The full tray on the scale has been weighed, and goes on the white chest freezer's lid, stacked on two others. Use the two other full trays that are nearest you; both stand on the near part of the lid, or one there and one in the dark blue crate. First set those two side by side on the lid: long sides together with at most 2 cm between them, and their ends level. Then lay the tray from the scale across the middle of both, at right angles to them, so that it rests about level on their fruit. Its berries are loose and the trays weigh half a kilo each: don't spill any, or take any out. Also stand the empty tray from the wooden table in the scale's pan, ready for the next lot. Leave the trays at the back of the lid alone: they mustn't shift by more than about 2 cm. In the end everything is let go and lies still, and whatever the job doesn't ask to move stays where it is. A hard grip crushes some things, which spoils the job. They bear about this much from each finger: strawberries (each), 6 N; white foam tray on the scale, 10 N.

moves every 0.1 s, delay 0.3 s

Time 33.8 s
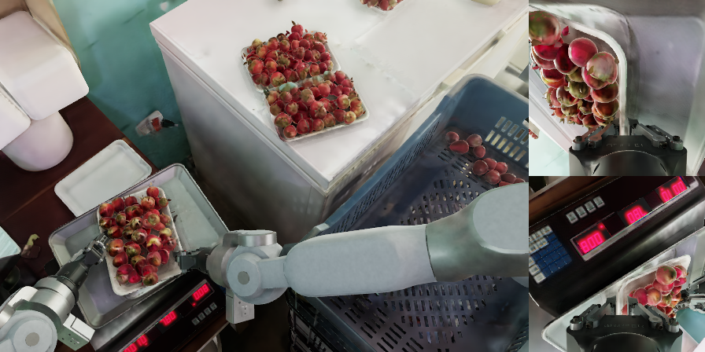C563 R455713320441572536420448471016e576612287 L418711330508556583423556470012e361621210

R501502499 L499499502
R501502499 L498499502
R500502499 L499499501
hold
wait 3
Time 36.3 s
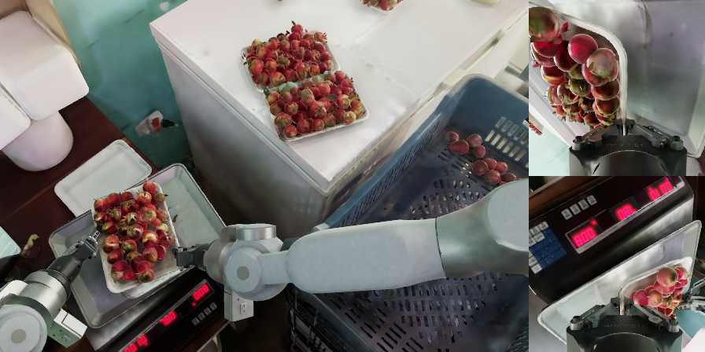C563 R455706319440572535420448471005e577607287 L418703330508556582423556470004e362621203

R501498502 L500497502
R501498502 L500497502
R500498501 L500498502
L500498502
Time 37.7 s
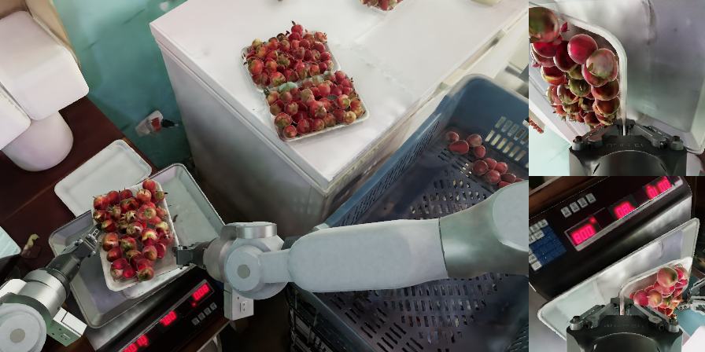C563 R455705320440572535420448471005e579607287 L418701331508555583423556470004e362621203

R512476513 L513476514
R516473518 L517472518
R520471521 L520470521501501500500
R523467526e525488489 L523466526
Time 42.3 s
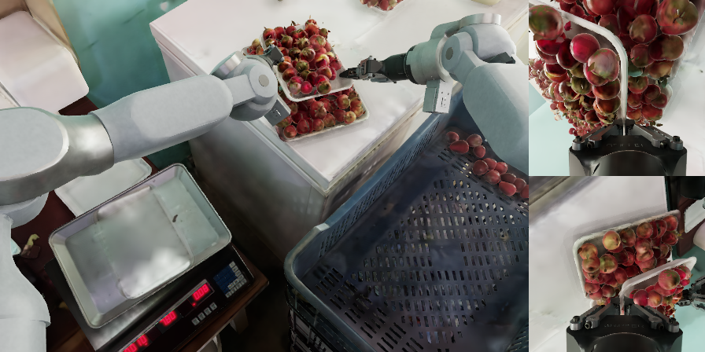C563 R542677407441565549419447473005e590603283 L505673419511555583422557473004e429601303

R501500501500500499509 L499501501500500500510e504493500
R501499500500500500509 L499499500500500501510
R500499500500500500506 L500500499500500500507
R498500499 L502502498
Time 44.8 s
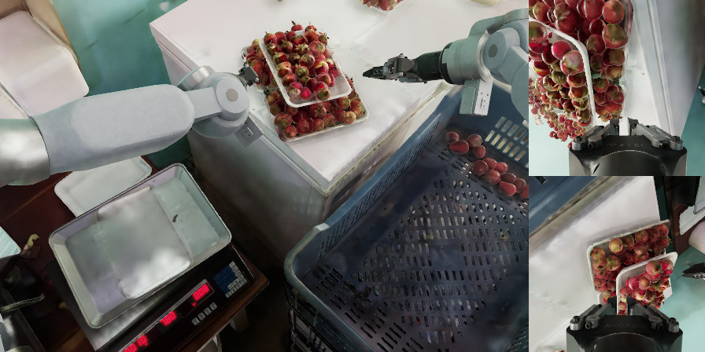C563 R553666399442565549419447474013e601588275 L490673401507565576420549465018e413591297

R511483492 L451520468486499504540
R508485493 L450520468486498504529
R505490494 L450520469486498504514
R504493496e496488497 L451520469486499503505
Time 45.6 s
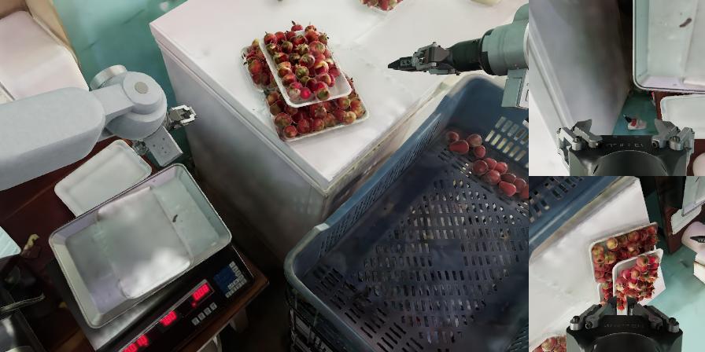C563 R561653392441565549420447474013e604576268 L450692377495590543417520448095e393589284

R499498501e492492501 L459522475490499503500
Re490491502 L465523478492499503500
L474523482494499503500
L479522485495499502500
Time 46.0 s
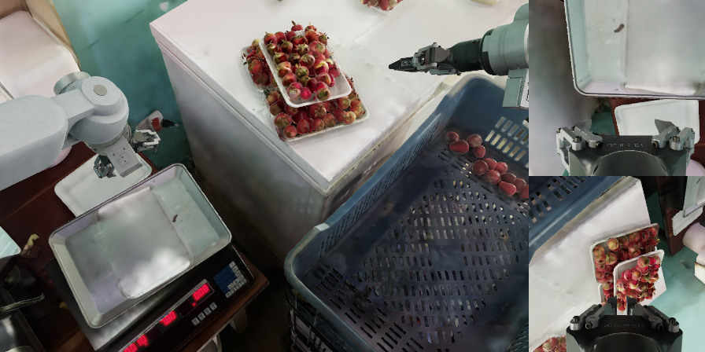C563 R561653392441565549420447474013e603575268 L431701366489596526417506444095e387592279

L488519491497500501500
L493517495
Re490492502 L498512498
Re489491502 L499508499
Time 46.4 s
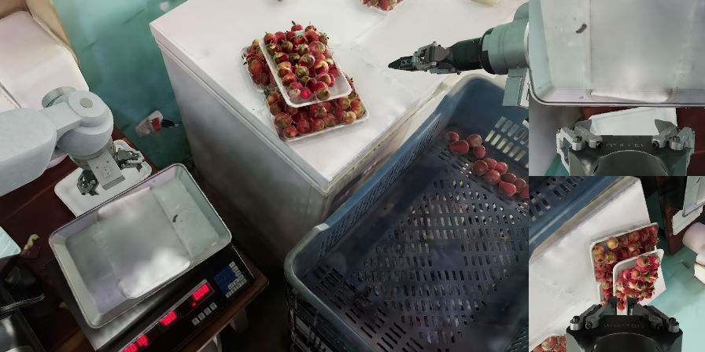C563 R561653392442565549419447474013e601573269 L421710359486597518418499443095e385594278

R502500500 L499504501
L498502501
L498500501
hold
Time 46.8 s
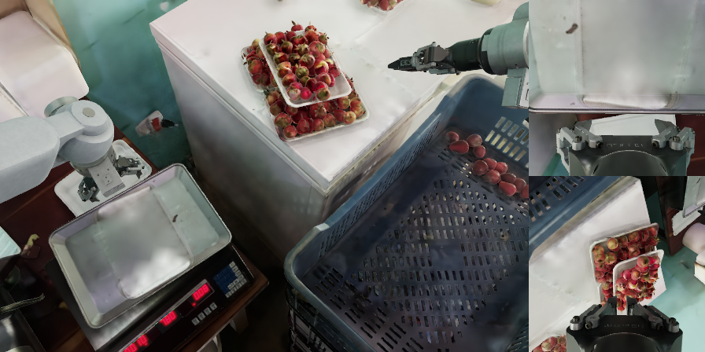C563 R561653392442565548419447474013e599572270 L421714358486598517418499443095e385596278

hold
hold
hold
hold
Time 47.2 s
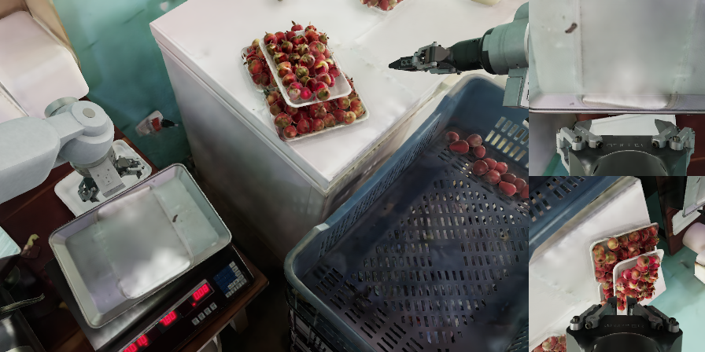C563 R561653392442565549419447474013e598571270 L421714358486597517418499443095e385596278

hold
L501501499
L503501497
L504501493
L505501490
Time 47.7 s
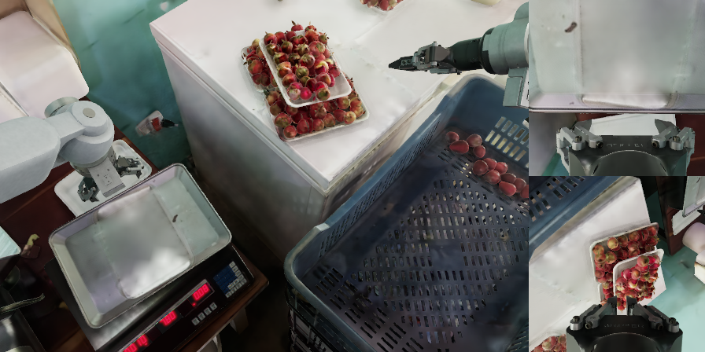C563 R561653392442565549419447474013e598571270 L420714358486597518418498443095e385596278

L501500489499499500500
L499499489499498500500
L498500488500497499500
L498500488500497499500
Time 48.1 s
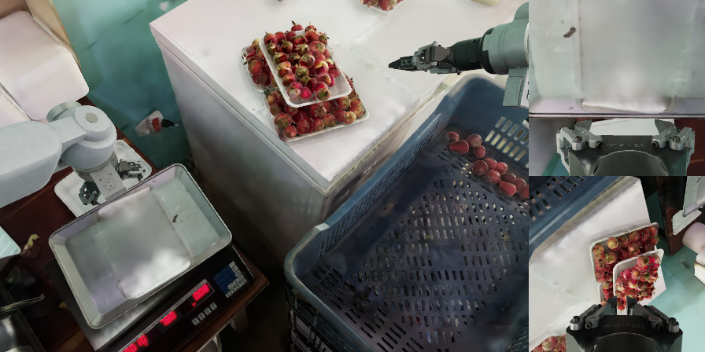C563 R561653392442565549419447474013e598571270 L421715356485597518418498443095e384596278

L498500488499497500500
L499499489499497500500
L500500491
L500500493
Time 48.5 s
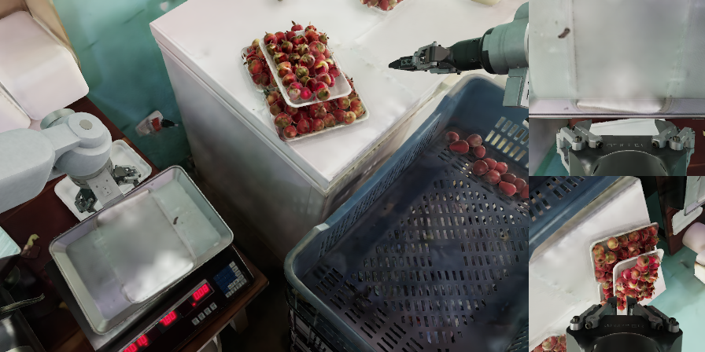C563 R561653392442565549419447474013e598571270 L419715352485597517421498439095e382596275

L501500496
L501500498
hold
hold
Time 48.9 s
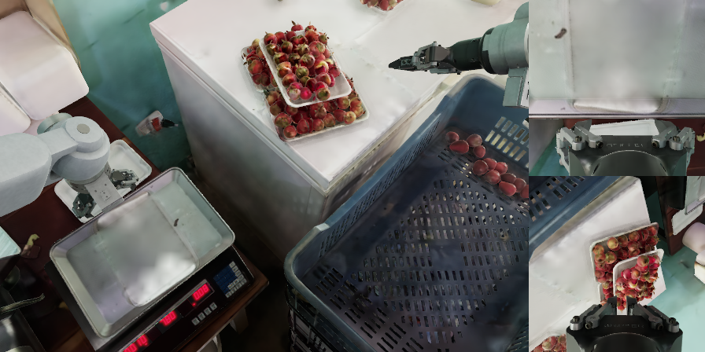C563 R561653392442565549419447474013e598571270 L418715350484597516422498437095e381596274

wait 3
L500495500
L499490500
L502481502
L505475503
L521478504
L533484502
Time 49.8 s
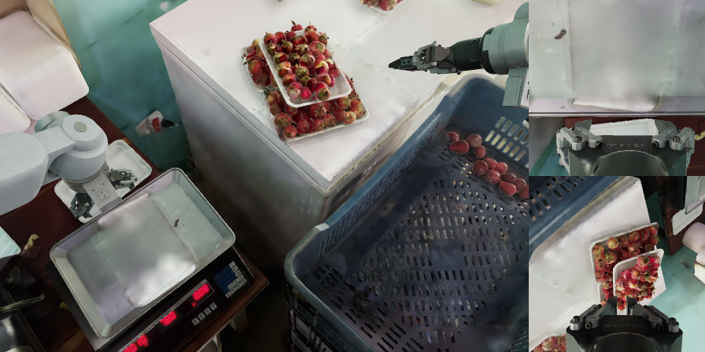C563 R561653392442565549419447474013e598571270 L418712349484598515422497437095e381595273

L548492498
L556496498
L560500496
L559501495501500500500e527504526
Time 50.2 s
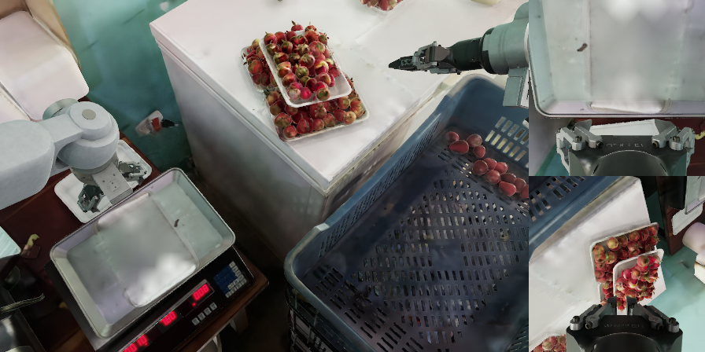C563 R561653392442565549419447474013e598571270 L427705349484598515422497437095e383592275

L554503496e527506524
L551506495
L534513497
L520519499
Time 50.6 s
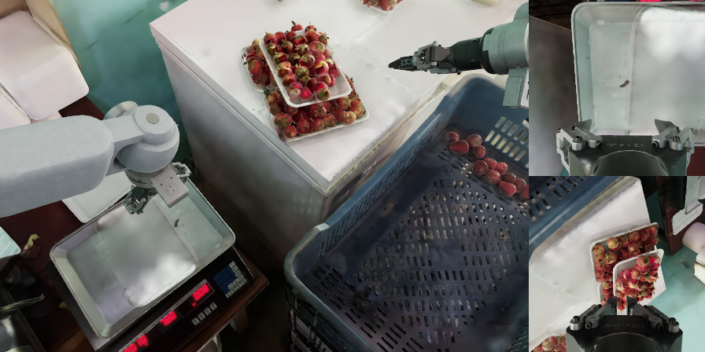C563 R561653392442565549419447474013e598571270 L451704347484597517423498437095e394592285

L504522498
L497520497
L491513496
L490506494
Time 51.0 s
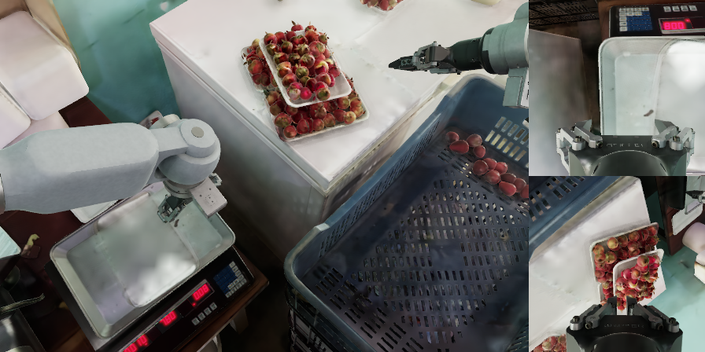C563 R561653392442565549419447474013e598571270 L464710344484597516422498437095e402595292

L491502493
L492500493
L494500496
L497500498
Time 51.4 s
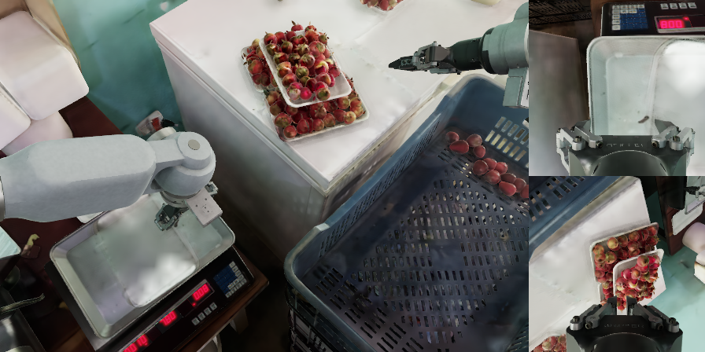C563 R561653392442565549419447474013e598571270 L461714342484597516422498437096e401597291

hold
hold
hold
hold
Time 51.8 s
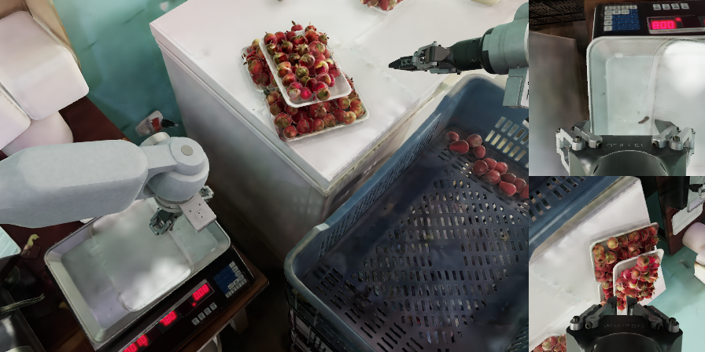C563 R561653392442565549419447474013e598571270 L459715340484597516422498437096e398596289

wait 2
L500495501
L500490501
L500481502
L499475503
L490473508500500499460
L480474511500499499460
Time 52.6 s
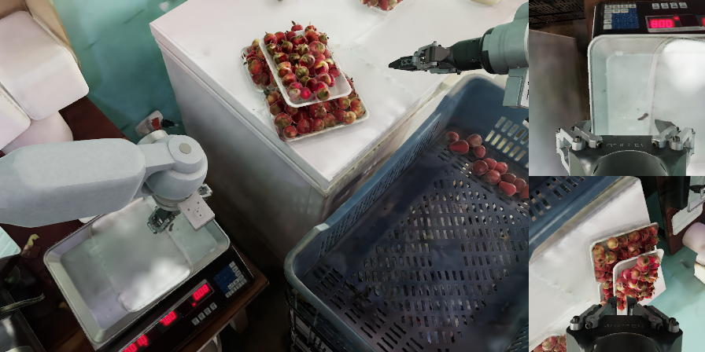C563 R561653392442565549419447474013e598571270 L458712341484597517423498437096e397595288

L464480516501498500460
L454485520502497500460
L445493519501496500463
L442498520501497499475
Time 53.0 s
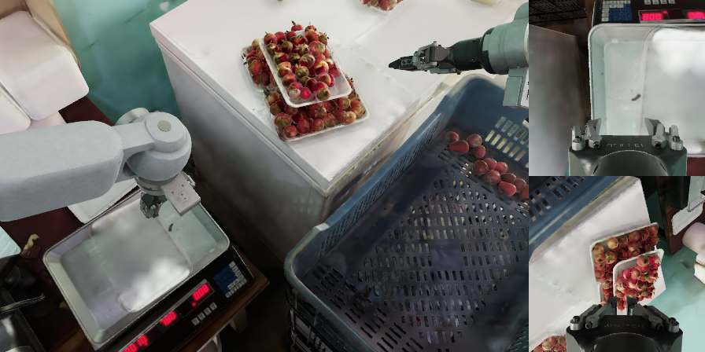C563 R561653392442565549419447474013e598571270 L452702344485597517423499437061e392591284

L441504520501497499489
L440508519501496499500
L442515517501496499500
L441520515500496499500
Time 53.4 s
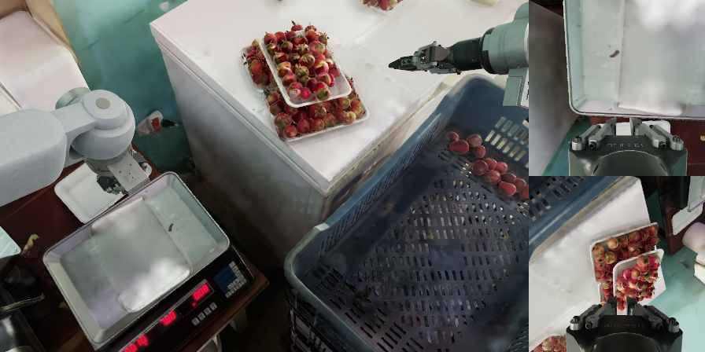C563 R561653392442565549419447474013e598571270 L430699352485597517425500434020e383592275

L442525511500497500500
L441526512501497500500
L449526508501497500500
L454522507501497500500
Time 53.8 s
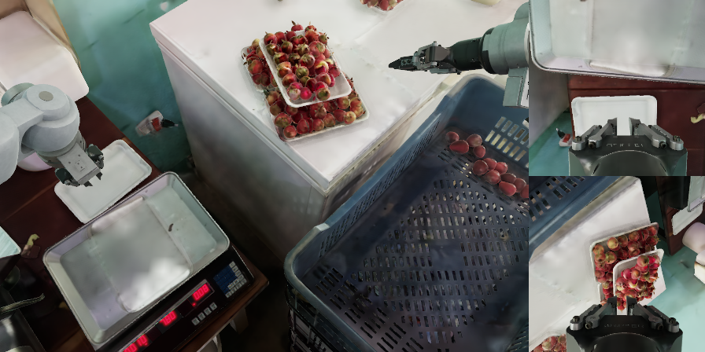C563 R561653392442565549419447474013e598571270 L407706359486597518427502431018e378596270

L469515504
L477510502
L490505502
L496502500
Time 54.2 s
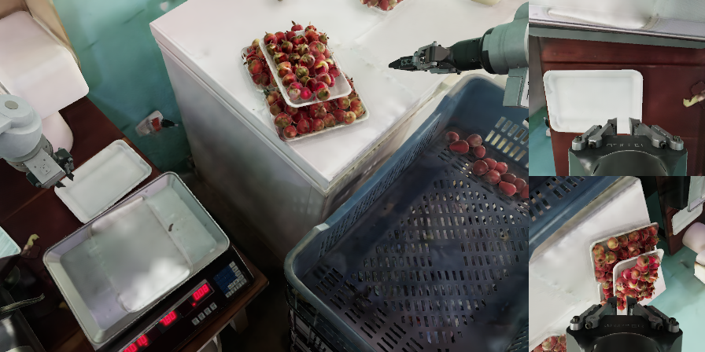C563 R561653392442565549419447474013e598571270 L388715363486597519429504429018e377599270

Le499505499
hold
hold
hold
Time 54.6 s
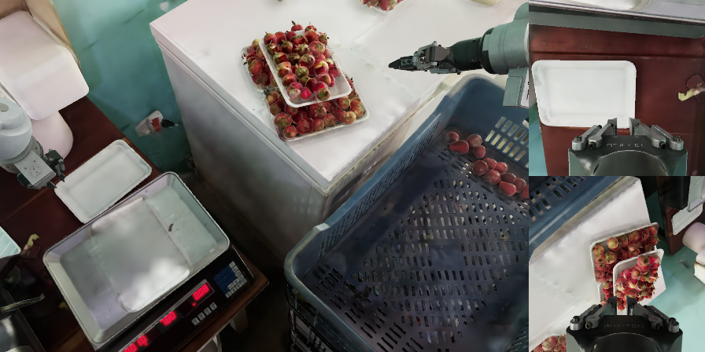C563 R561653392442565549419447474013e598571270 L384717364485597519430504429018e377601270

hold
hold
hold
hold
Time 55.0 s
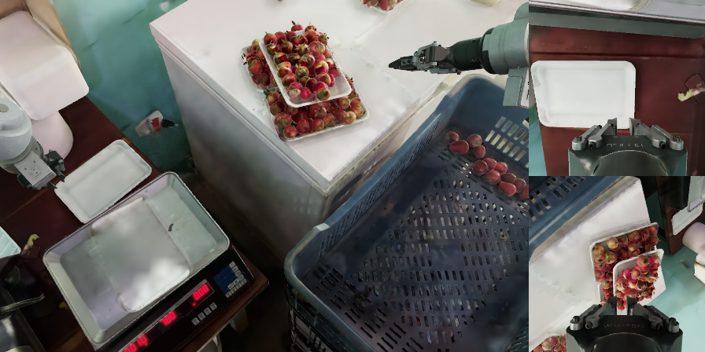C563 R561653392442565549419447474013e598571270 L384717363486597519430503429018e377601269

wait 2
L499505499
L499510497
L499519493
L498526490
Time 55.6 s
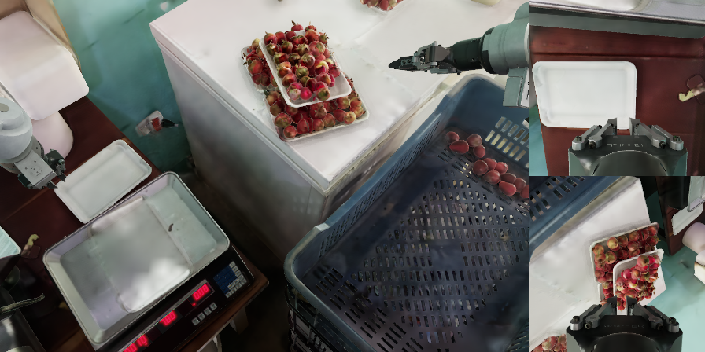C563 R561653392442565549419447474013e598571270 L384717364486597519430504429018e377602270

L498531487
L499531488
L499525493
L497520497
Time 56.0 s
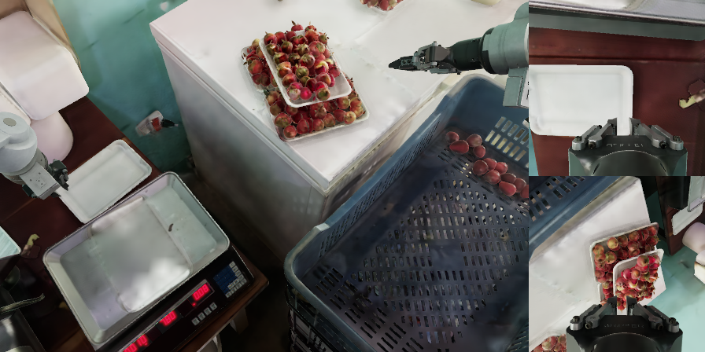C563 R561653392442565549419447474013e598571270 L383725361486597519430504429018e377604270

L497513501e509499511
L497510501e509496512
L496505503
L497503503
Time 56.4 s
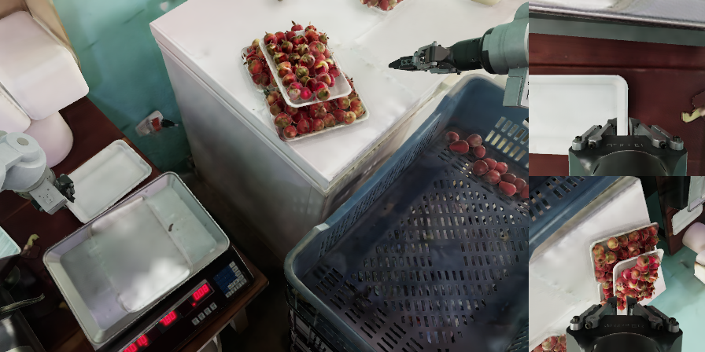C563 R561653392442565549419447474013e598571270 L384735358486597519430504429018e379607272

L499501502
hold
hold
hold
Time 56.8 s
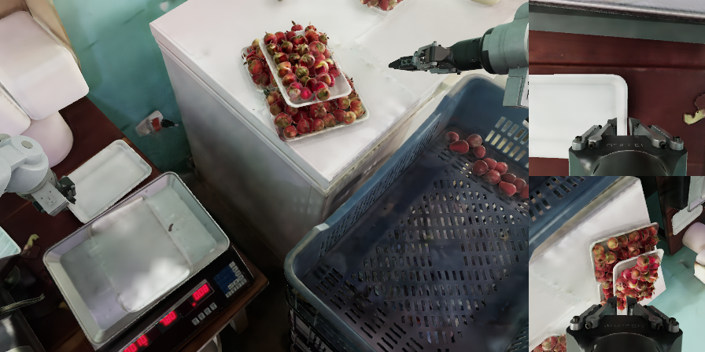C563 R561653392442565549419447474013e598571270 L383737359486597519430504429018e381606275

hold
L499500500500499500489
L500500500500500500489
L500500500500500500493
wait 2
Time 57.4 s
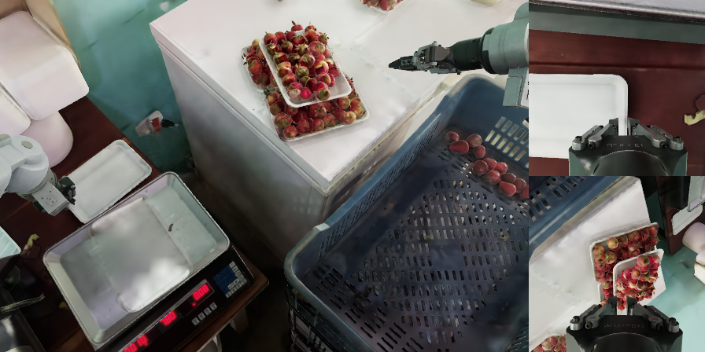C563 R561653392442565549419447474013e598571270 L383737359486597519430504429011e381606275

hold
L500497500
L500494500
L500488500
L500484500
L501482500
L502483500e497489495
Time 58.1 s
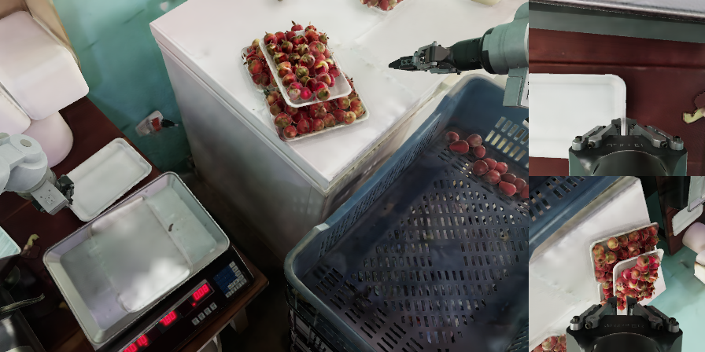C563 R561653392442565549419447474013e598571270 L382736359486597519430504428008e381605274

L502487500e498491497
L501491499
L501496498
L500499499
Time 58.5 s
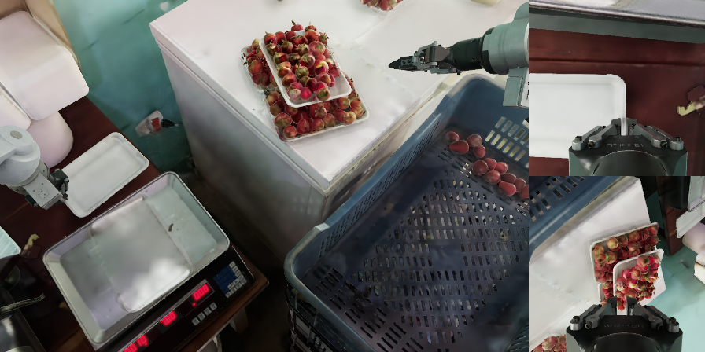C563 R561653392442565549419447474013e598571270 L382729359486597519430504428008e379602272

hold
hold
hold
L501495500
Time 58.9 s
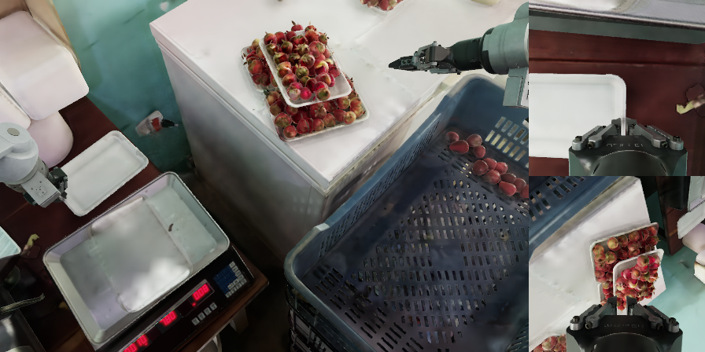C563 R561653392442565549419447474013e598571270 L383728359486597519430504428008e378601271

L502491500
L504483502
L505477502
L511470503
L515466501
L523463498501502500500
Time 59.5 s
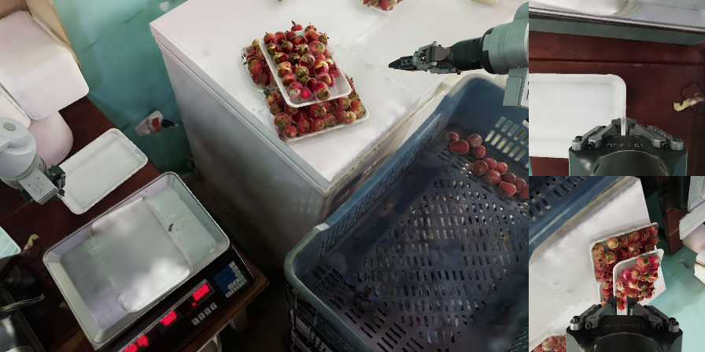C563 R561653392442565549419447474013e598571270 L383723359485597518430503428008e377599270

L527462496
L534466490
L536470486501502499500
L539479477500503499500
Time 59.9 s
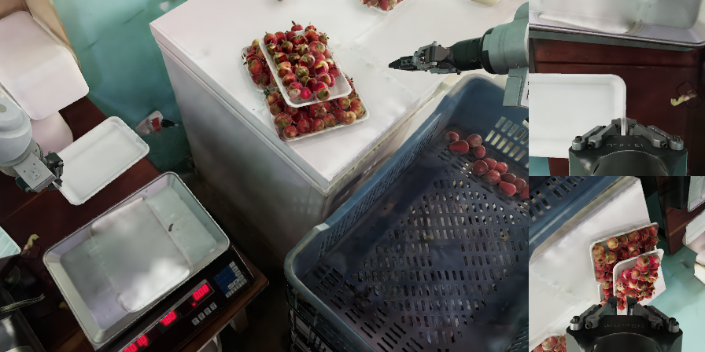C563 R561653392442565549419447474013e598571270 L388709358484597519430502429008e375595265

L540485472500504499500
L539490465500504499500
L537493461500503499500
L533498458500504499500
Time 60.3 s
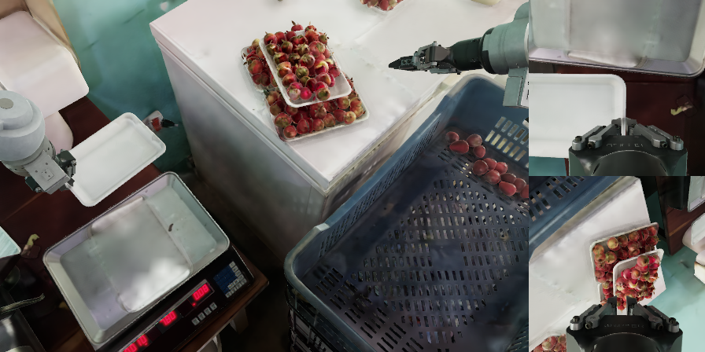C563 R561653392442565549419447474013e598571270 L402698351485597519428503430008e372594259

L529502456500504500500
L523506456500503500500
L521508458500503499500
L515511461500503499500
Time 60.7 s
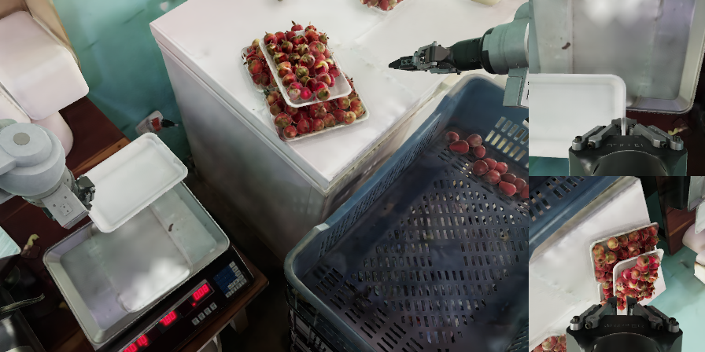C563 R561653392442565549419447474013e598571270 L414696335486597520426503433008e367596251

L511512464
L507514470
L504516476
L501515481499501500500
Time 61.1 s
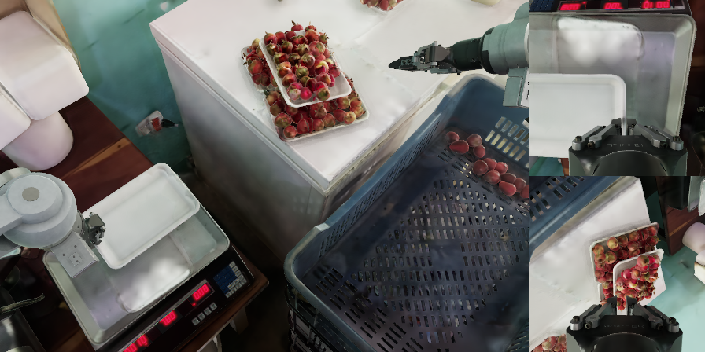C563 R561653392442565549419447474013e598571270 L420700319487597521424504436008e363602242

L500514485
L501511491
L501509493
L501505497
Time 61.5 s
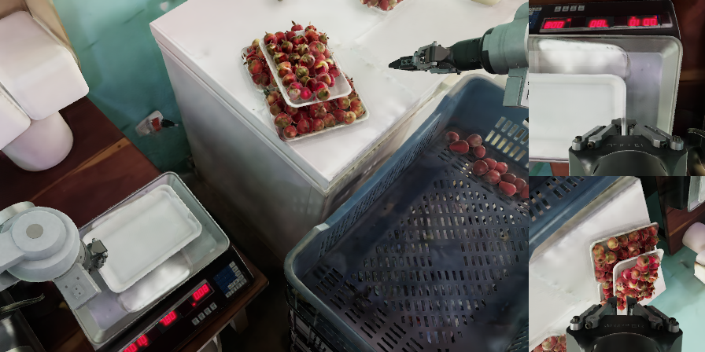C563 R561653392442565549419447474013e598571270 L420705310487597521423503437008e362606237

L500504498
L500502500500500500512
L500501500500500500512
L500500500500500500509
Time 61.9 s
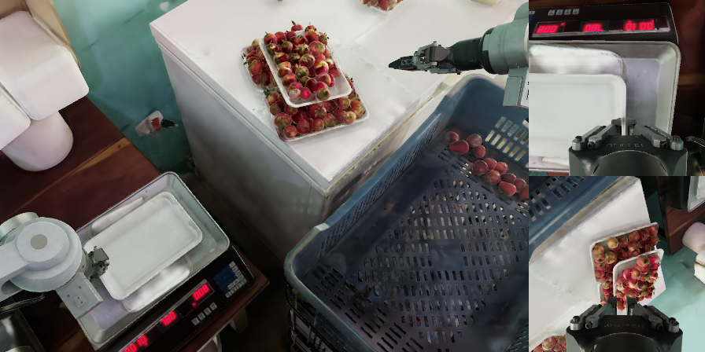C563 R561653392442565549419447474013e598571270 L420708308487597521423503437008e362607236

hold
hold
hold
L500497500
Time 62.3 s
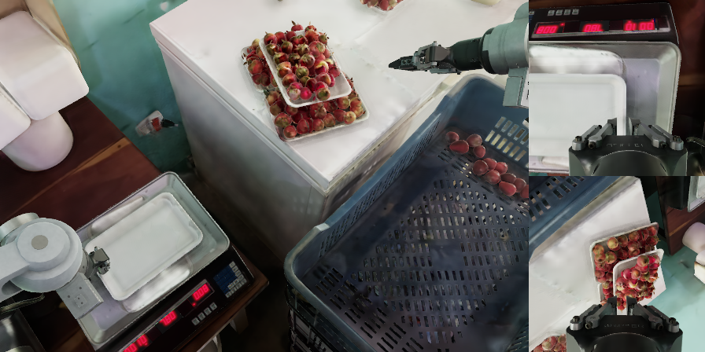C563 R561653392442565549419447474013e598571270 L420709308487597521423503437018e362607236

L500493500
L502486502
L504481504
L505473508
L506468510
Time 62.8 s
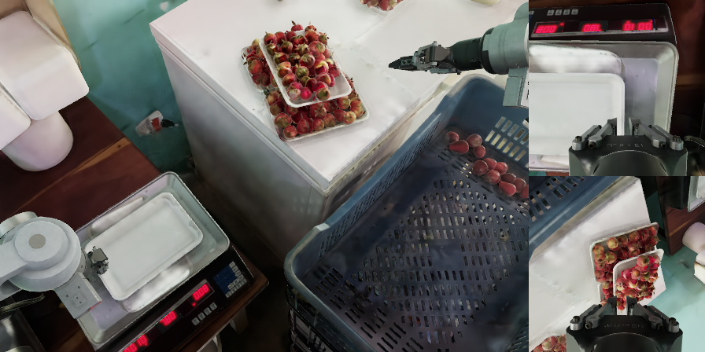C563 R561653392442565549419447474013e598571270 L420707308487597520423502436019e362607235

L507466515
L508466515
L506471515
L506476515
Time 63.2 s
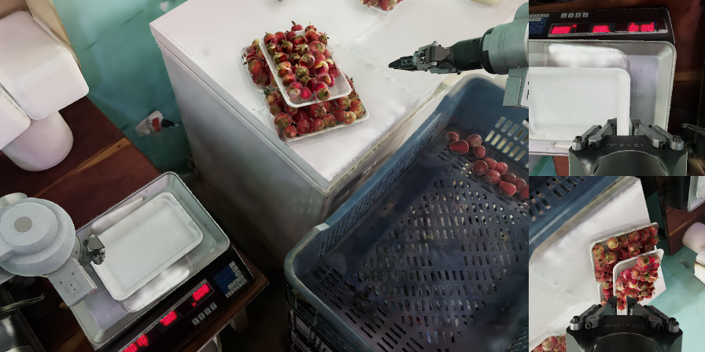C563 R561653392442565549419447474013e598571270 L422697310487597519423502436019e362607236

L504483511
L502487508
L500494504
L500497503
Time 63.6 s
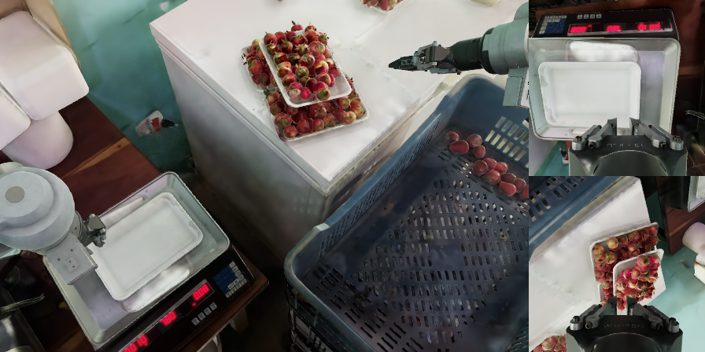C563 R561653392442565549419447474013e598571270 L425686315487597520422503437019e363603240

L500499501
hold
hold
hold
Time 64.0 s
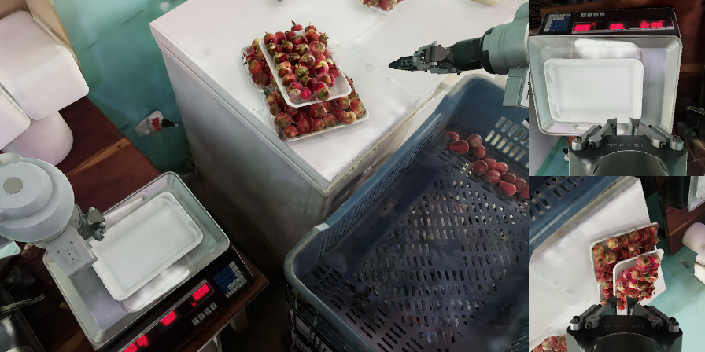C563 R561653392442565549419447474013e598571270 L425684316487597520423503437019e363602242

hold
hold
hold
hold
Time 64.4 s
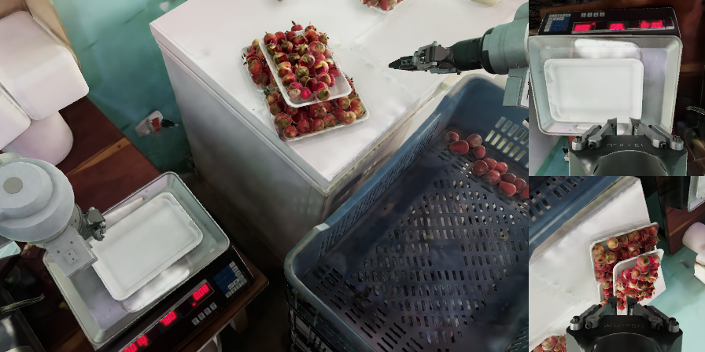C563 R561653392442565549419447474013e598571270 L425684316487597520423503437019e363601242

hold
hold
hold
hold
